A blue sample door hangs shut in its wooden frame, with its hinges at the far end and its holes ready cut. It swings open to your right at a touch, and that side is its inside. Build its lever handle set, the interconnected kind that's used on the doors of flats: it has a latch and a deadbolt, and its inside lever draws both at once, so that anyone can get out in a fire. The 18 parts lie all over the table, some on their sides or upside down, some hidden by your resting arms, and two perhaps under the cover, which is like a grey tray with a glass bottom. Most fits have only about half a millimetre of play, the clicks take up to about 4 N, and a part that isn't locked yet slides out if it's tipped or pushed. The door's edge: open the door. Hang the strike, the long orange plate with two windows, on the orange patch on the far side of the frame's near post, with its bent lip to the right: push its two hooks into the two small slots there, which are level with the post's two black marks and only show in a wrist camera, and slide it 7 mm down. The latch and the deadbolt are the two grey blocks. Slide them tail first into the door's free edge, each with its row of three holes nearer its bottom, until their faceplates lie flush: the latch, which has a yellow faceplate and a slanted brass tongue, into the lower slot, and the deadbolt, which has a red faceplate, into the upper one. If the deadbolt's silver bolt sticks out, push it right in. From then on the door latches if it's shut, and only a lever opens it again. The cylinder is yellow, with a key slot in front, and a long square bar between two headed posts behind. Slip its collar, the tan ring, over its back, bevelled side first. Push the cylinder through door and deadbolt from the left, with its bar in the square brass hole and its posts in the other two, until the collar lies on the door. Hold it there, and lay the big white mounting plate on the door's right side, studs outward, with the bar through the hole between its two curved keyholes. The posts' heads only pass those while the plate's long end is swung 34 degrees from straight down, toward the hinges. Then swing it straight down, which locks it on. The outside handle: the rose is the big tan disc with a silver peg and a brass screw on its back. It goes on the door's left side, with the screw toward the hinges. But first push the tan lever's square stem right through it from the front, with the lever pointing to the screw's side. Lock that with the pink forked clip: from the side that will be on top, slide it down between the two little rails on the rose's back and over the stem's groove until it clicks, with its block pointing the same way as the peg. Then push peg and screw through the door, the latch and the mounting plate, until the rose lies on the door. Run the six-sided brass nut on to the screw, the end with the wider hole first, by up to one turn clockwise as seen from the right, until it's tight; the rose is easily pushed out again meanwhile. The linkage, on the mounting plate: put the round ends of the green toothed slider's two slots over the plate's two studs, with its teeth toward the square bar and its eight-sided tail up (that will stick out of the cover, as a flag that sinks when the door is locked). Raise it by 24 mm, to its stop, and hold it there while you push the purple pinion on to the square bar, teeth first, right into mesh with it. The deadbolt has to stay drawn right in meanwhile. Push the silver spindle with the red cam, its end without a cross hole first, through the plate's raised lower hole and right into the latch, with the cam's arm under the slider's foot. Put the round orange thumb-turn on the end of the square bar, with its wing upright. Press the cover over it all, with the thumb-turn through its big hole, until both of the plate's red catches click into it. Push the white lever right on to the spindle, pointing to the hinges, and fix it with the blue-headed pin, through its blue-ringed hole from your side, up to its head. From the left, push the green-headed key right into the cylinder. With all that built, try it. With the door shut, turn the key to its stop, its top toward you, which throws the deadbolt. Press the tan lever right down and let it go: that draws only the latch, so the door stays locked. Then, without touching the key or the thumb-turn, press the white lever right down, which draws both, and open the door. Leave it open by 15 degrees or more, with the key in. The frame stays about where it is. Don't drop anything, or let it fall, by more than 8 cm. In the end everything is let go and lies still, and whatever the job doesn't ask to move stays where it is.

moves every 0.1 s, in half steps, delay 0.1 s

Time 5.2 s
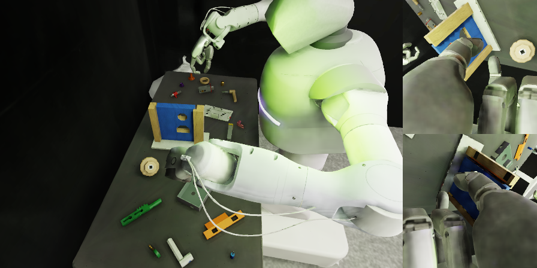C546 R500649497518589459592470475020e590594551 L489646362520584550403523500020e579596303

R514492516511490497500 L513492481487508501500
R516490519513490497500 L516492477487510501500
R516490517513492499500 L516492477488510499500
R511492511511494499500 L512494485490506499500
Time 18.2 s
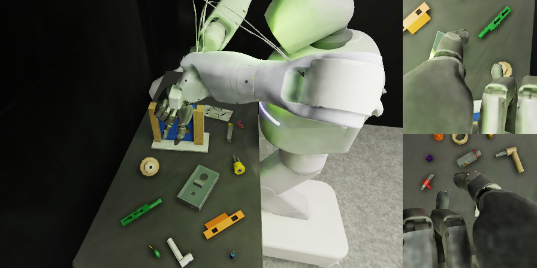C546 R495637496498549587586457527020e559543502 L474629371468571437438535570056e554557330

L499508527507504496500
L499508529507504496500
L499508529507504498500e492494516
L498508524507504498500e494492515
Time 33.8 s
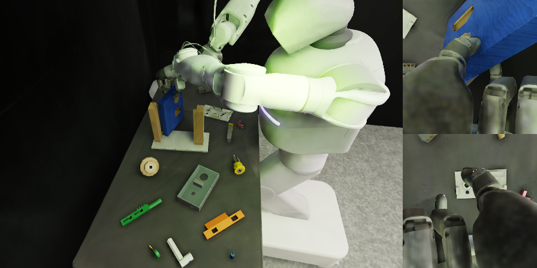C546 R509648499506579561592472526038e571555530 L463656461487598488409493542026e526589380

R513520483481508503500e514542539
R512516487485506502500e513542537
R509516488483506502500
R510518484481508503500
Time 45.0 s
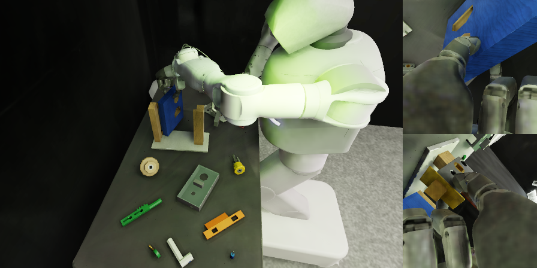C546 R520686467472557423594499466018e592614548 L463657461486598488410492542026e526598378

R486498513499504502490
R483498516
R480498520498504499490
R478498521
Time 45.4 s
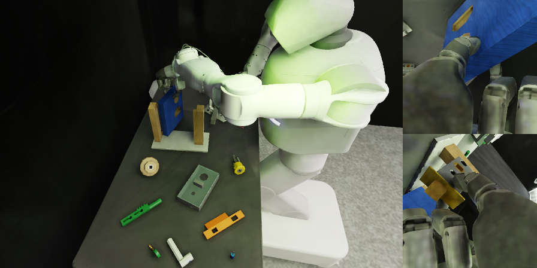C546 R517686470471556423593499464018e592614548 L463657461486598488410492542026e526598378

R478498519499504502490
R478498519
R480498520498504499490
R486498513
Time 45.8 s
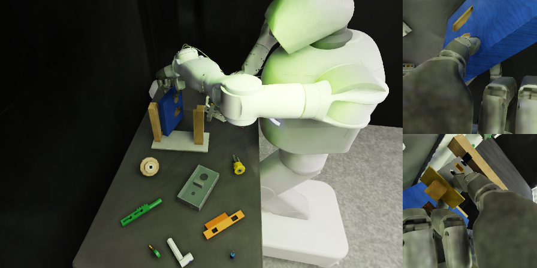C546 R512686475468556423592500461018e592614548 L463657461486598488410492542026e526598378

R486498513
R481498518498502501490
R478498521498504501490
R478500519499504502490
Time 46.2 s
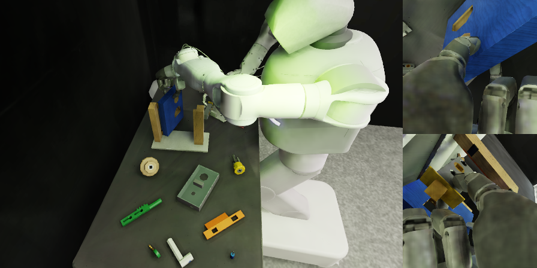C546 R509686478466555423591499459018e592614548 L463657461486598488410492542026e526598378

R478498519499504502490
R481498518
R480498520498504499490
R484498512
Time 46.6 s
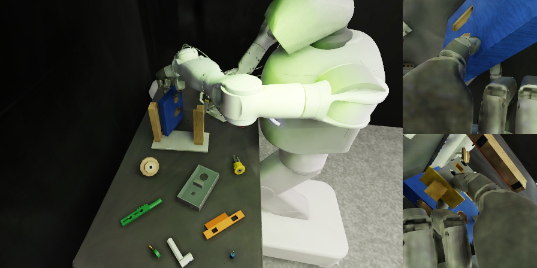C546 R505686483464554424590500457018e591614548 L463657461486598488410492542026e526598378

R484498512
R481498516498502501490
R480498520498504501490
R481498518498504499490
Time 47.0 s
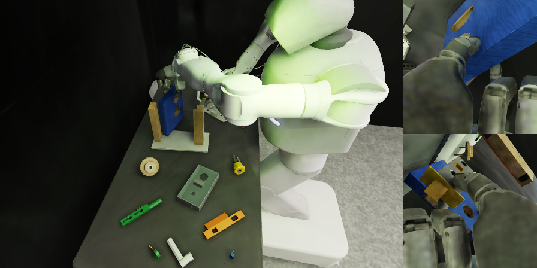C546 R501685486462553424589500455018e590614548 L463657461486598488410492542026e526598378

R478498519498504499490
R478496519499504502490
R478496519
R484498512498502499490
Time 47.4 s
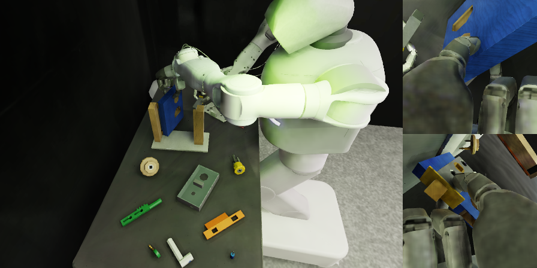C546 R497685490460553425588500453018e590615548 L463657461486598488410492542026e526598378

R486498513498504499490
R483498516
R478498519498504501490
R479498517
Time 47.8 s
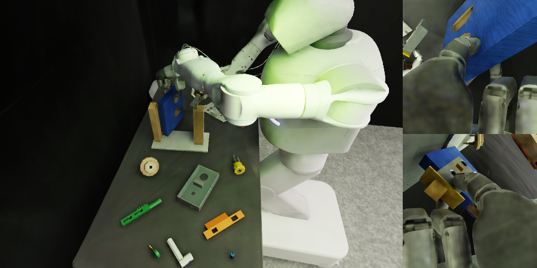C546 R493685494458553426587499451018e589615547 L463657461486598488410492542026e526598378

R481498516
R481496516499502502490
R484498514498504501490e503510497
R489498510e505510497
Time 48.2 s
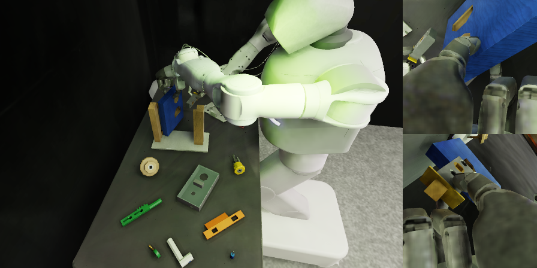C546 R489684497456551426586500449018e588616547 L463657461486598488410492542026e526598378

R494502507
R490500508500502500490
R488498507
R487498509
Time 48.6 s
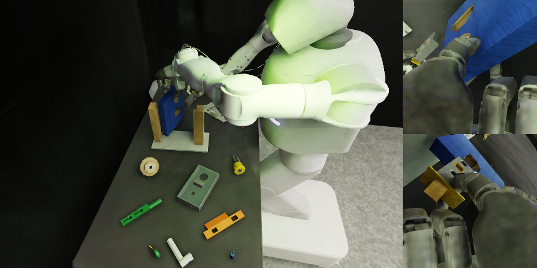C546 R487685499456551426585499448018e588618546 L463657461486598488410492542026e526598378

R490498508500502500490
R490498506
R492498506498502501490
R492498506
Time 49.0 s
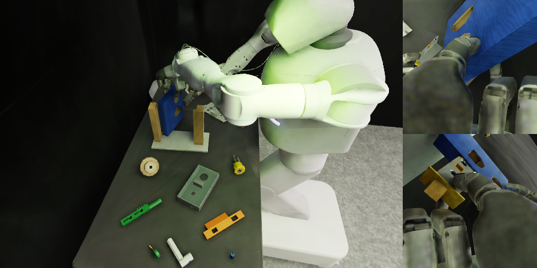C546 R485684501455551427585500447018e587618546 L463657461486598488410492542026e526598378

R493500504
R495498503
R496498499
R495498495
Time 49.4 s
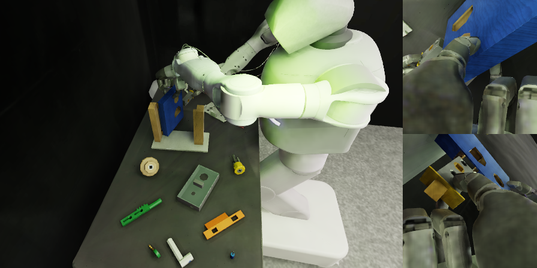C546 R484685501454551427585499447018e587619546 L463657461486598488410492542026e526598378

R493498494
R495498495
R496500493
R496500493
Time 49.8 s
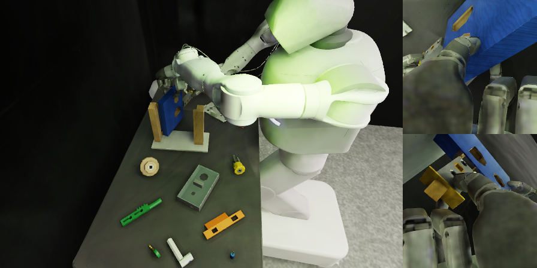C546 R483684500454550427585499447018e586619545 L463657461486598488410492542026e526598378

R496500493
R495498495
R497498497
Re507508498
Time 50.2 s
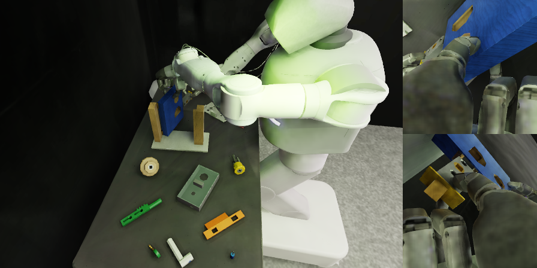C546 R483684499454550427585499447018e585620545 L463657461486598488410492542026e526598378

Re507508498
hold
hold
hold
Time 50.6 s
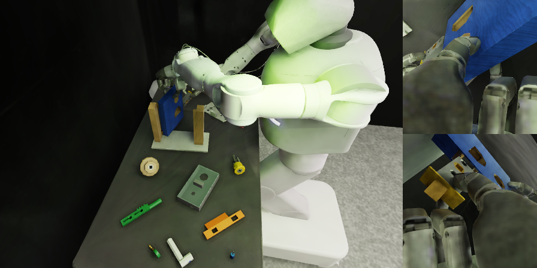C546 R483684499454550427585499447018e586621545 L463657461486598488410492542026e526598378

R495500495
R490502489500498500490
R494500492
R495500495
R494500492
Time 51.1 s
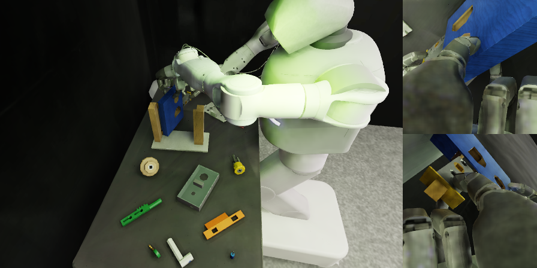C546 R481684497455550426585499447018e585622544 L463657461486598488410492542026e526598378

R494500490
R496500491
R497498495
R497498495
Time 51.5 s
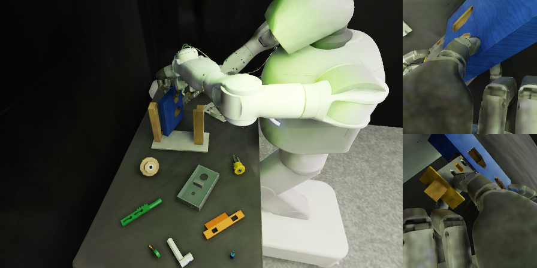C546 R480685496455550426585499447018e584622544 L463657461486598488410492542026e526598378

R498500493
R498500493
R497500495
R496500493
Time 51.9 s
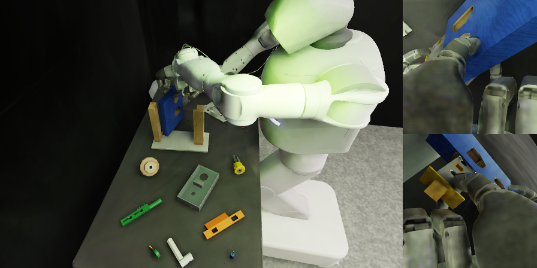C546 R480684495455550426585499447018e584623543 L463657461486598488410492542026e526598378

R496500491
R496500491
R498500493
R498500491
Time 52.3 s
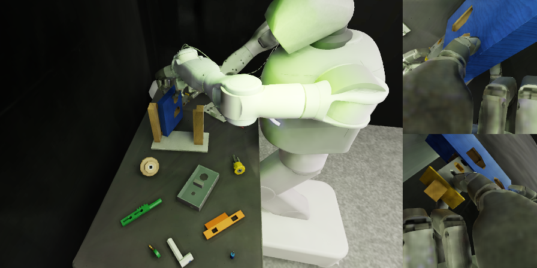C546 R479684494455550426585499447018e583623543 L463657460486598488409492541026e526598378

R497500489
R497500489
R498500491
R498500491
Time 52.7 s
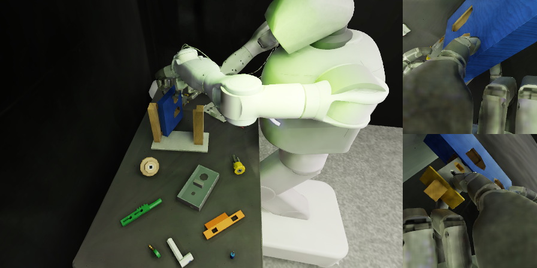C546 R478684492454550427585499447018e583623543 L463657460486598487409492542026e526598378

R500500494
R499500496
hold
hold
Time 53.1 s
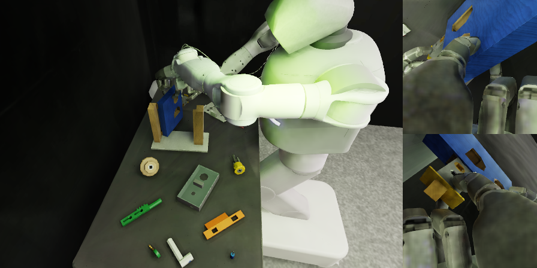C546 R478685492454550427585499447018e582624542 L463657460486598487409492542026e526598378

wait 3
R498500491
R495500486
R493498486
R495498488
R495500488500498500490
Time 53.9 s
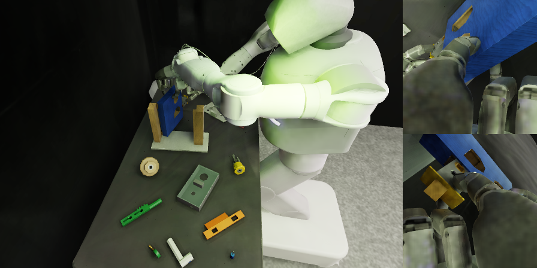C546 R477684490455550427585499447017e581624542 L463657460486598487409492542026e526598378

R495500488
R496500491
R496500491
R496500491
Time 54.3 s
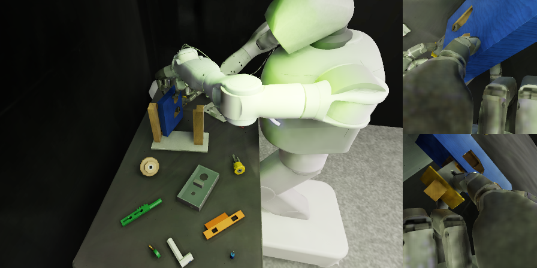C546 R476684488455550426585499448017e580625541 L463657460486598487409492542026e526598378

R498500493
R499500496
R498500493
R496500493
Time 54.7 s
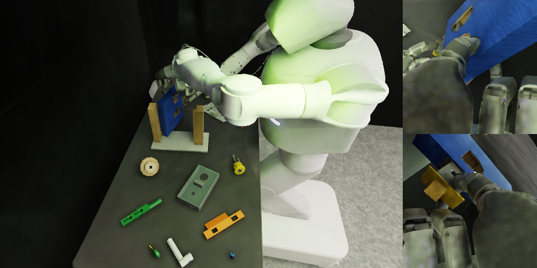C546 R475684487455550426585499448017e580625541 L463657460486598487409492542026e526598378

R498500493
R498500493
R496500493
R496500493
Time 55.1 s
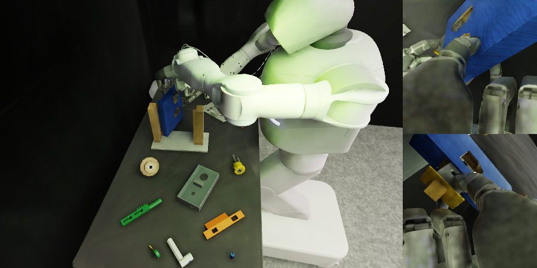C546 R475684485455550426585499448017e579626540 L463657460486598487409492542026e526598378

R498500493
R499500496
hold
hold
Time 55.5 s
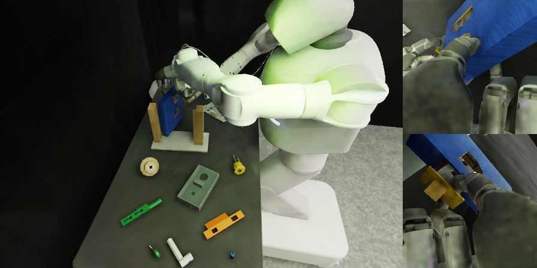C546 R474684484455550426585499448017e578626540 L463657460486598487409492542026e526598378

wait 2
R500500500500498500519
R500500500500498500519
R500500500500500500517
hold
R499500504
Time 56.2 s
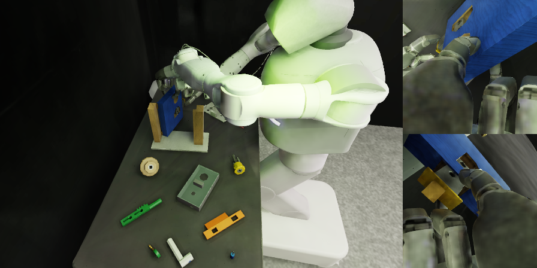C546 R474684483456550425586499449032e578626540 L463657460486598487409492542026e526598378

R499500504
R499500504
R503494511
R509488519
R508490517
R510490517
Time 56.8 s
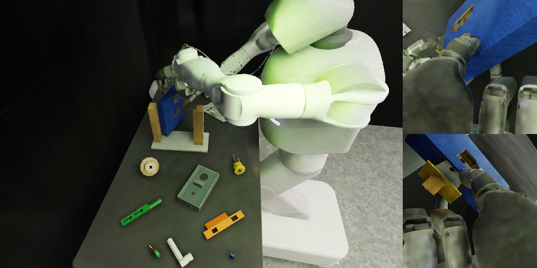C546 R475683485456550426586500449032e580625541 L463657461486598488409492542026e526598378

R511488520
R513486522
R510490515
R510490517
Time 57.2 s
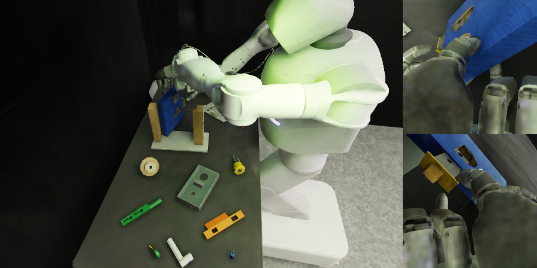C546 R478680489456550426586500449032e582622543 L463657461486598488409492542026e526598378

R511488520
R508490517
R504496507500500500467
R501500502500500500467
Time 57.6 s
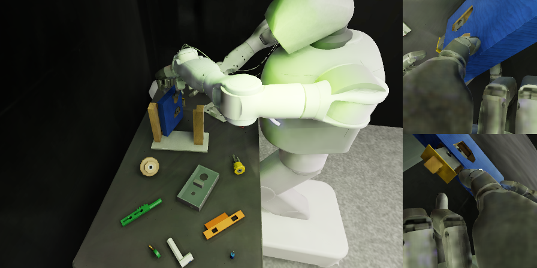C546 R480678492456551426586500449032e585620545 L463657461486598488409492542026e526598378

R500500500500500500492
hold
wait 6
R498502499493500502500
R495504497488502505500
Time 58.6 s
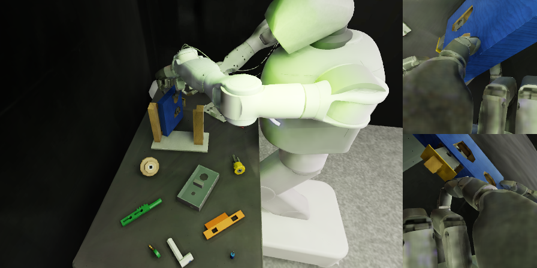C546 R480678492456551426586500449000e585620545 L463657461486598488409492542026e526598378

R493508494488504507500
R493508494485504509500
R494508492483504510500
R492508492483504510500
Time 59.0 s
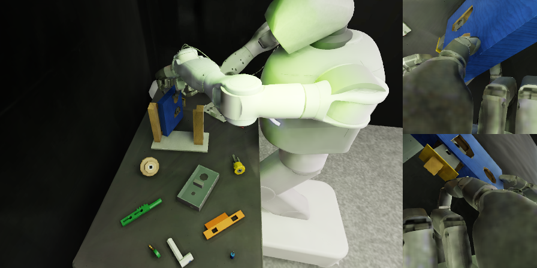C546 R478679492451539422585499447000e583624542 L463657461486598488409492542026e526598378

R492508492483504508500
R494508492483504508500
R493508494485504509500
R493508494485504509500e505544472
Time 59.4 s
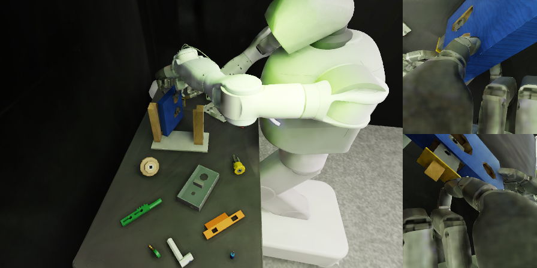C546 R477681490447528420583498445000e582630539 L463657461486598488409492542026e526598378

R490504485490502506500e507540475
R490506475495500503500
R492500483
R494500484
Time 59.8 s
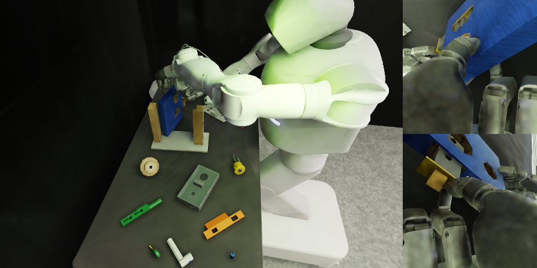C546 R475682488445519419582498443000e582637534 L463657461486598488409492542026e526598378

R491500479
R491500479e504518486
R492500483e506520485
R494502482
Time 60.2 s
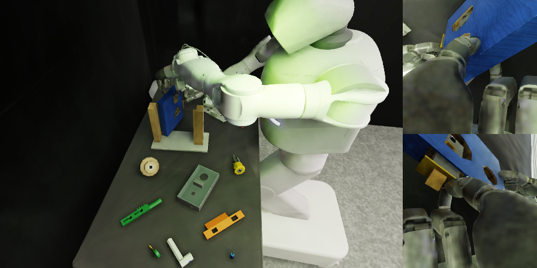C546 R473682484444519419582499443000e582639532 L463657461486598488409492542026e526598378

R494502484
R495500488
R495500488
R499500498
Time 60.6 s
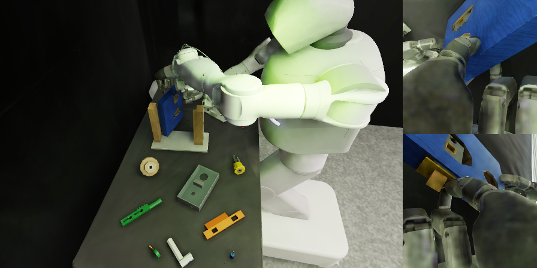C546 R472682481445519419582498443000e582641530 L463657461486598488409492542026e526598378

R504500507e515510498
R505500512e517510498
R505502505
R503500505
